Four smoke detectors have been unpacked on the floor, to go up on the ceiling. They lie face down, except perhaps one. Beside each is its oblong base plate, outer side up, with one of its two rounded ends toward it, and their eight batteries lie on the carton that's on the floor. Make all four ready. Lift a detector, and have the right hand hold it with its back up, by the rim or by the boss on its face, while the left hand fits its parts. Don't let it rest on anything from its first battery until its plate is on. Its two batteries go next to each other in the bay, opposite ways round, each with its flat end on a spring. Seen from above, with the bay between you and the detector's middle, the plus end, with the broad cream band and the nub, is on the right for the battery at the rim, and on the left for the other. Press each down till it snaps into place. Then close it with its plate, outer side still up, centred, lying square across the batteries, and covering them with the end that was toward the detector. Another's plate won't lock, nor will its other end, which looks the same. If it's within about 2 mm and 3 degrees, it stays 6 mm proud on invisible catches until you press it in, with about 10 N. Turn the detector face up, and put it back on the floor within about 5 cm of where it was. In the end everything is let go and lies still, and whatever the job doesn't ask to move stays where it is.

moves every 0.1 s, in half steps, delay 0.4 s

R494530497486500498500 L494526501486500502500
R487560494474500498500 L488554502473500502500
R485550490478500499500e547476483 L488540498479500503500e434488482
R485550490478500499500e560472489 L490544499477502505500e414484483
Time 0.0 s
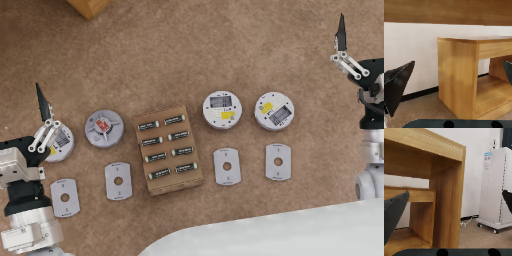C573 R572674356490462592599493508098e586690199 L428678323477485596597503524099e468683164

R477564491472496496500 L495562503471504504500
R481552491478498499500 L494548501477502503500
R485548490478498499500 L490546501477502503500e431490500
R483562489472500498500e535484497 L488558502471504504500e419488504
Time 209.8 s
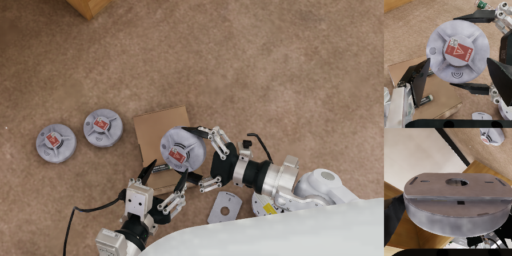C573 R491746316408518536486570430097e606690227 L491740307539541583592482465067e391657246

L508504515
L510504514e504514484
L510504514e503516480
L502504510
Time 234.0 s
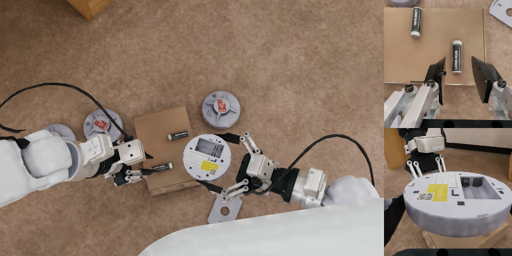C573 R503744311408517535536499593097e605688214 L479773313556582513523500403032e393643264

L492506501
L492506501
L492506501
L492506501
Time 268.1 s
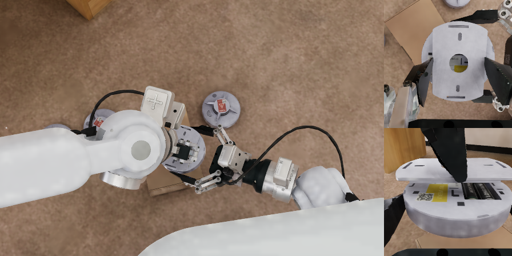C573 R490746316408517535535500594097e595694219 L494738315521595522593487465060e397640271

L504498503
L506498501
L504498503
L504498503
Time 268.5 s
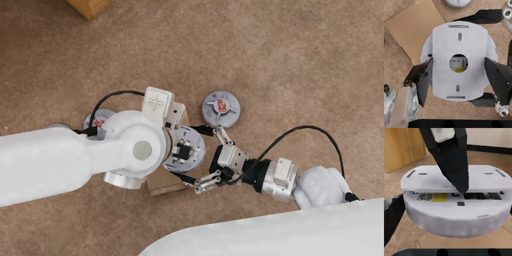C573 R490746316408517535535500594097e595694219 L494740315521595522593488465060e398640272

hold
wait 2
L498502500497500495490
L498502498495502495490
L492504501
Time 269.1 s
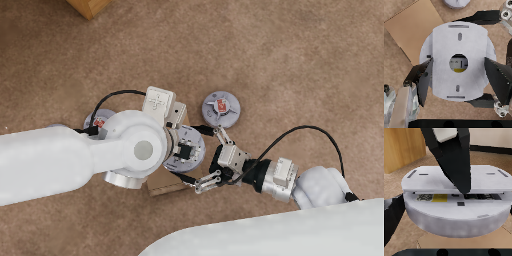C573 R490746316408517535535500593097e595694219 L495740315521595522593487465060e398639272

L496504501
L497508495e501486508
L497512491e501486508
L498514490
L498516488
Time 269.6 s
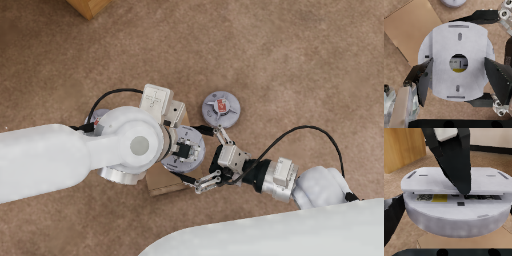C573 R490746316408517535535500594097e595694219 L495740315524595519592484464060e398638272

L498520488
L496520485
R498494502 L496516485
R496492501 L494514487e501494504
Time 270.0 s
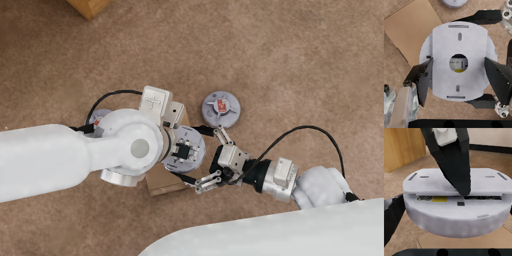C573 R491746316408518535535500594097e596694219 L495741315524595520592485464060e398637273

R496492501 L494512487e501494504
R498494502 L494512487
L496510487
L496510487
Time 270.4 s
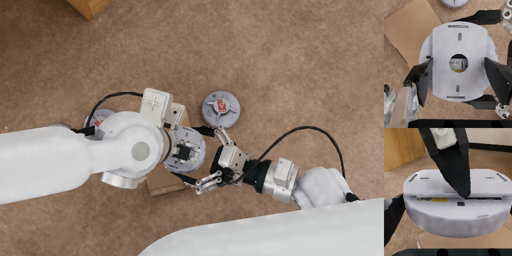C573 R491747316408518535536500593097e596693219 L495742315524595521592484464060e398637273

L496510487
L496510487
L497498495
L497488504
L500492502
R502506498
R503510496 L501502496
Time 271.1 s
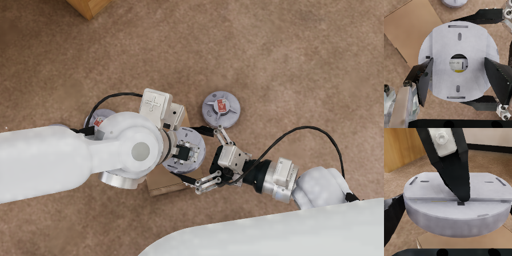C573 R491746316408518535535500594097e595694219 L495743315524595521592484465060e398637273

R501508496 L501502496
R501508496 L501502496
R503508496 L501502496
R503506496
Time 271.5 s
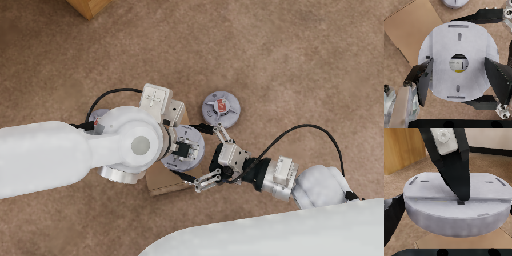C573 R490745316408517535535500593097e595694219 L495741316523595520592485464060e398635274

R503506496
R502506498
R502504498
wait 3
L500498500500500500519
L500498500500500500519
L500498500500500500517
R498496502 L499500504500498500506
R498496502 L497500504
R498496502 L497500506
